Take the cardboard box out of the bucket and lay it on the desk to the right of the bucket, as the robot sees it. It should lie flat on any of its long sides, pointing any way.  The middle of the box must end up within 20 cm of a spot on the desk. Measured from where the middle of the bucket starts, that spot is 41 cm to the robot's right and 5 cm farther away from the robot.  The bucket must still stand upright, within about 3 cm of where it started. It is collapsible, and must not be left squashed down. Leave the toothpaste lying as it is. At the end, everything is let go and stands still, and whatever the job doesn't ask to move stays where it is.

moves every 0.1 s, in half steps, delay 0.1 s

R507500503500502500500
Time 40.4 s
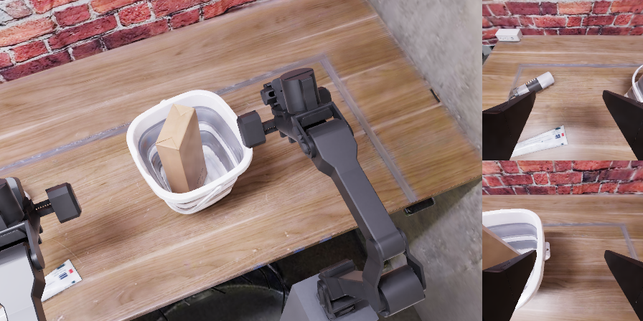C562 R516714395469566568592502540087 L402713344469565569592501540086

R530500512500510500500
R562500522500522500500
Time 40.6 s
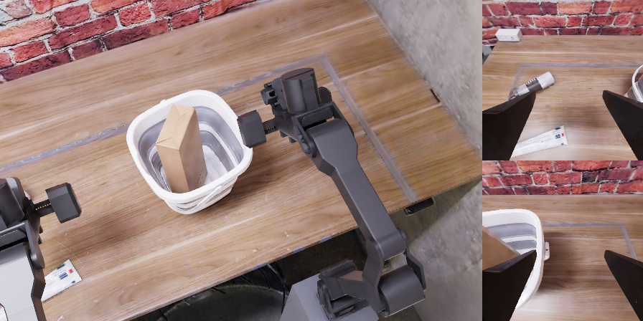C562 R517714395470566569592502539087 L402713344469565569592501540086

R594500528500532500500
R622498529502540501500
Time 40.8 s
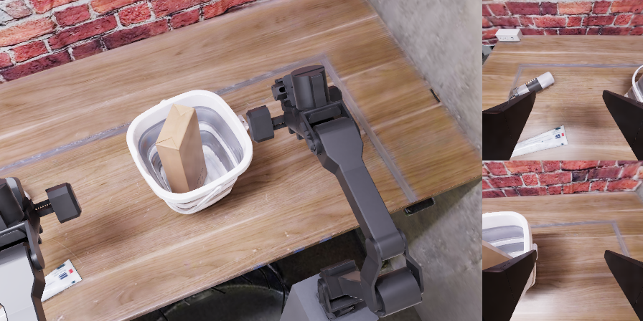C562 R524714398476566571595502531087 L402713344469565569592501540086

R642498521502546501500
R657498510502550501500
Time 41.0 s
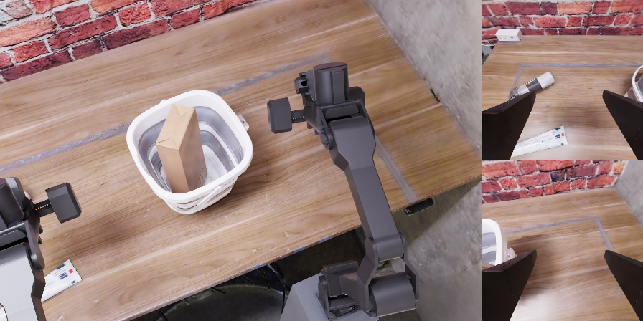C562 R538714401487566574599502516087 L402713344469565569592501540086

R667498495500552500500
R671498479500554500500
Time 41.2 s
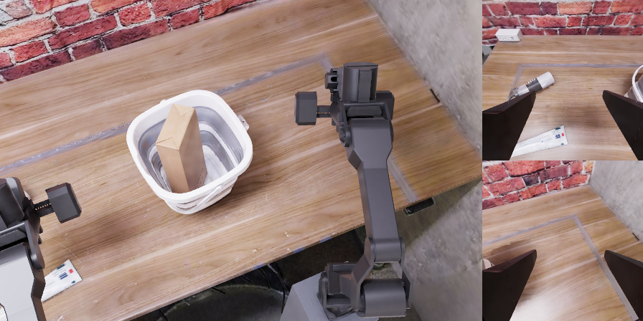C562 R558714401504566575600502493087 L402713344469565569592501540086

R667496464503554499500
R655496451503552499500
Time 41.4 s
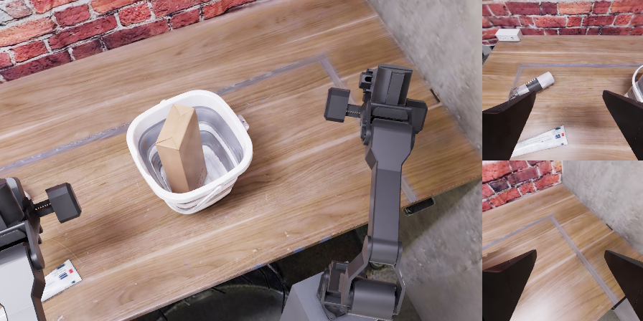C562 R571714399515566574598502478087 L402713344469565569592501540086

R637498442501548498500
R617498438501542498500
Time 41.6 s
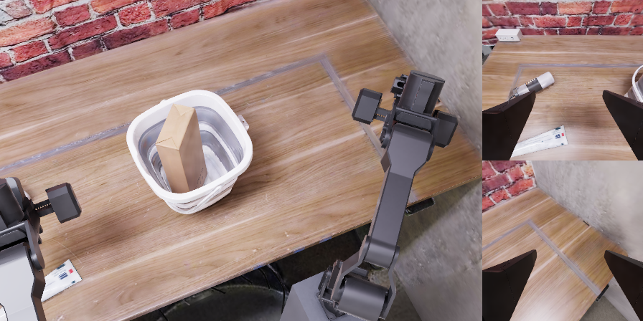C562 R590714392531565569590502457087 L402713344469565569592501540086

R594498442500536500500
R568500454500526500500
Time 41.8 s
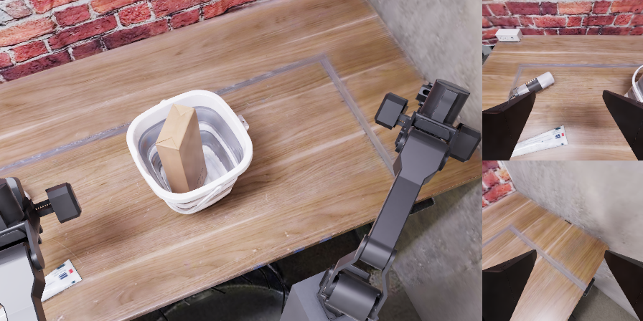C562 R598714387538565566586502448087 L402713344469565569592501540086

R539498472501516498500
R515498489
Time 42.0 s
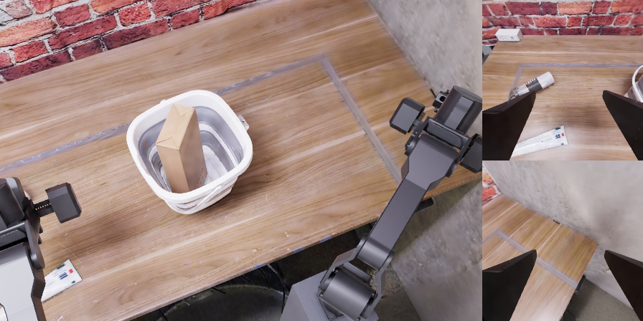C562 R604714382544565562580502441087 L402713344469565569592501540086

R501500498
hold
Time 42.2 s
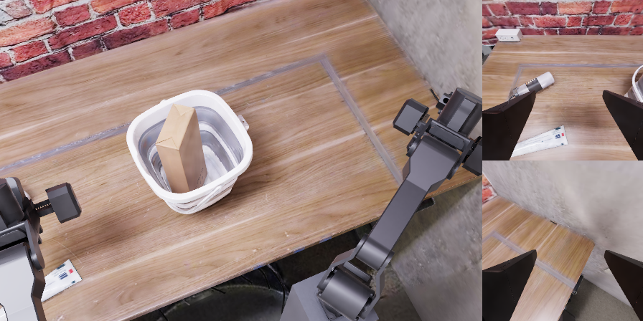C562 R605714382545565562580501440087 L402713344469565569592501540086

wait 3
L505498504500502500500
L517490517498508499500
L536478535496516499500
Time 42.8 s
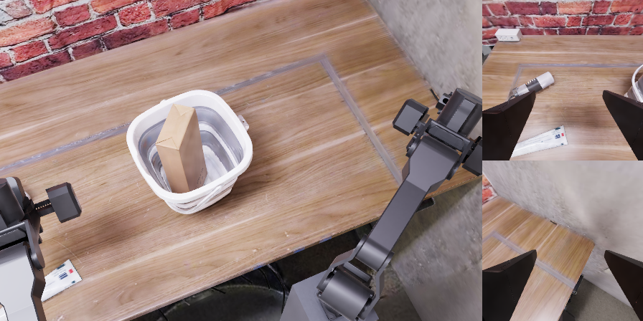C562 R604714382545564562580501440087 L403713345471566569592501539086

L558470551494524498500
L575464560492530499500
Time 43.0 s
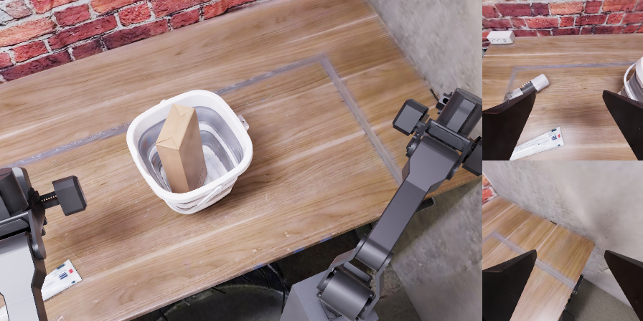C562 R604714382545564562580501440087 L408710350477567570595501531086

L593462564492536499500
L608464564490540498500
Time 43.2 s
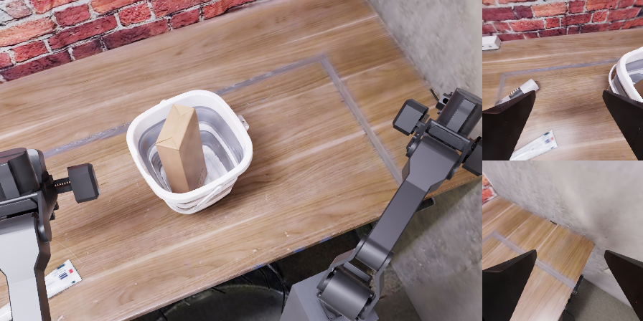C562 R604714382545564562580501440087 L415707355483569570597501522086

L620468560490540498500
L625474553489540500500
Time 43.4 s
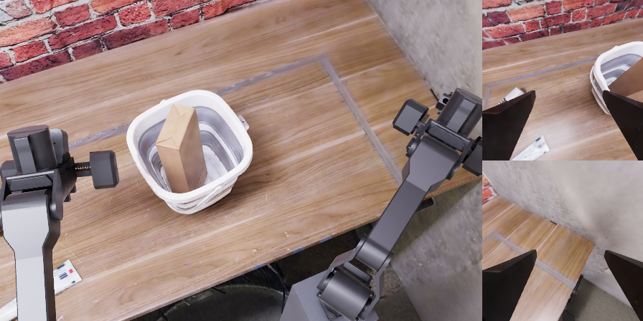C562 R604714382545564562580501440087 L426704362494572570600501508086

L630478542491540501500
L624486529491538501500
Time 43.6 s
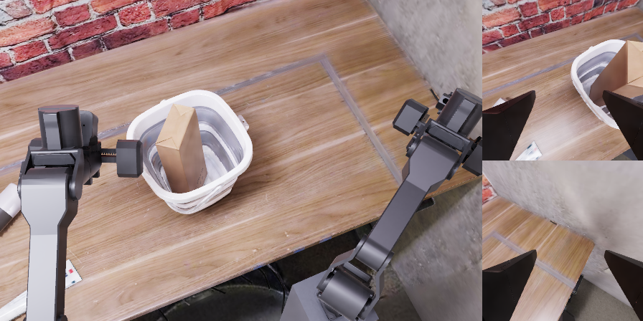C562 R604714382545564562580501440087 L439701367503574567600501494086

L614490517492534499500
L597494510493528502500
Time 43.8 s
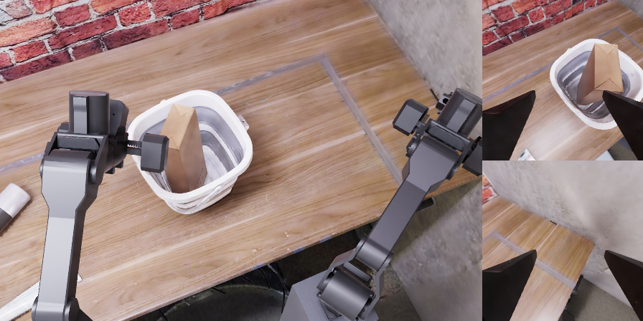C562 R604714382545564562580501440087 L454700370514577563598500478086

L573496505496520500500
L543500500497512501500
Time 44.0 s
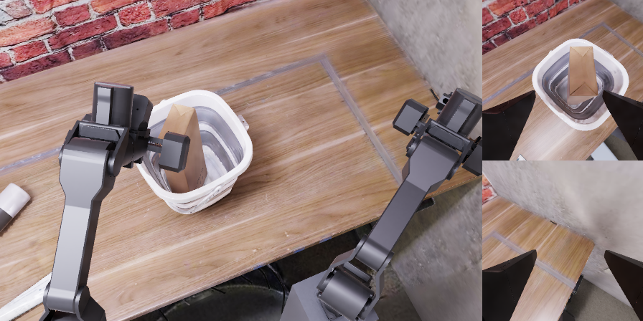C562 R604714382545564562580501440087 L463700370519578560595500470086

L514500501
L504498501
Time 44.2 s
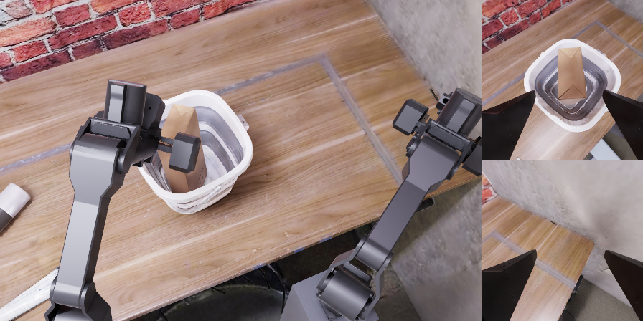C562 R604714382545564562580501440087 L464700370520578559595500469086

hold
hold
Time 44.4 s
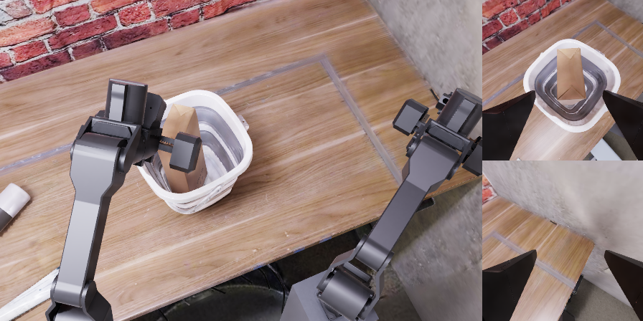C562 R604714382545564562580501440087 L465700370520578559595500468086

hold
L502510505
L505522509
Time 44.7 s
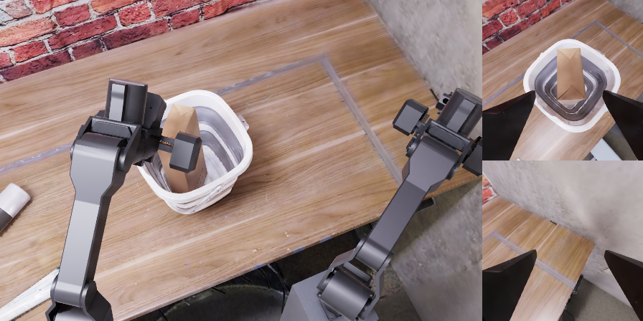C562 R604714382545564562580501440087 L465700370520578559595500468086

L506528511
L508526512
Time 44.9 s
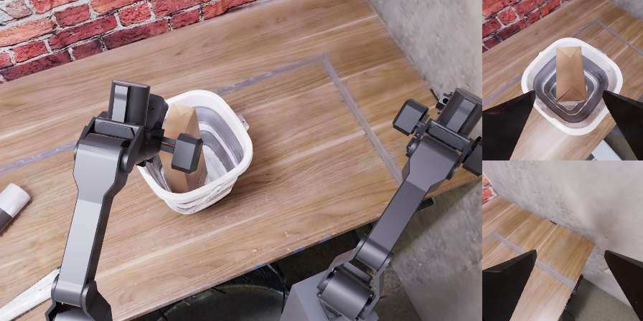C562 R604714382545564562580501440087 L465703371520578559595500468086

L506526511500498500500
L506526511
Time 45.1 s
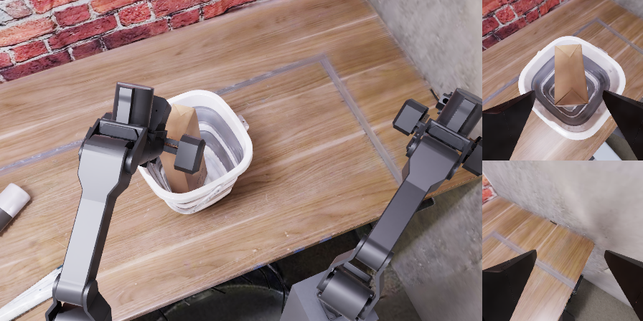C562 R604714382545564562580501440087 L466706373519578559595500468086

L506524513
L505520509501498498500
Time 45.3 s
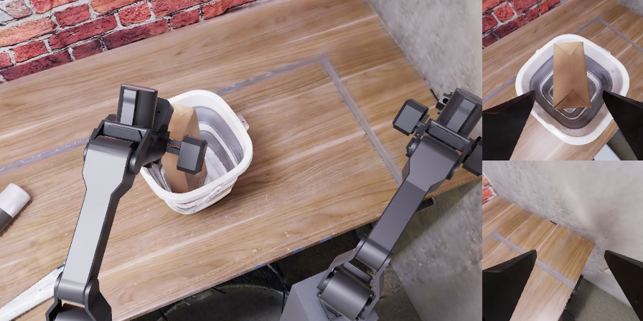C562 R604714382545564562580501440087 L467708374519578559595500469086

L503518508
L503520510
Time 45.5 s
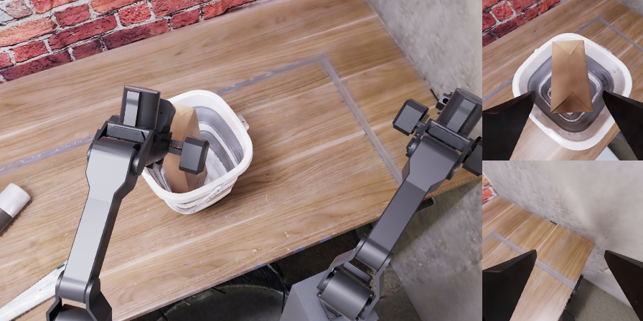C562 R604714382545564562580501440087 L467710375519578559595500469086

L503516508
L502516507
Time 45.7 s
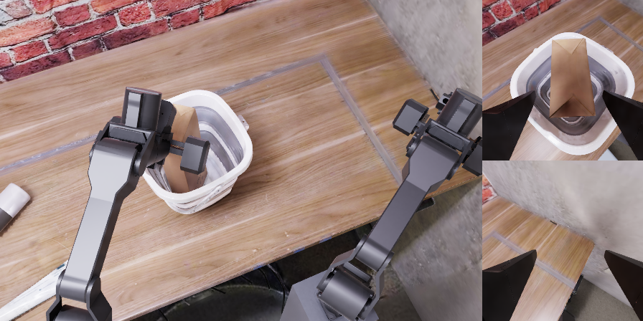C562 R604714382545564562580501440087 L467712375519578559595500470086

L502514507
L502514507
